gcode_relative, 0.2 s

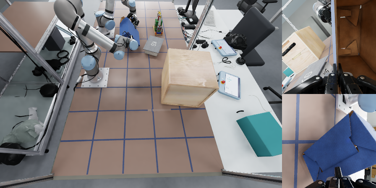R 362 -46 176, -11 84 -53, -7 53 85, 0. L 401 256 134, 8 -100 -5, -79 -3 -62, 4. Camera 421 -1124 993, 3 49 -87, 100 -3 2

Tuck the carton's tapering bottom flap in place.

T2 G91 G1 X-0.6 Y-2.7 Z10.8 A0.5 B-2.1 C-2.3 S0.4
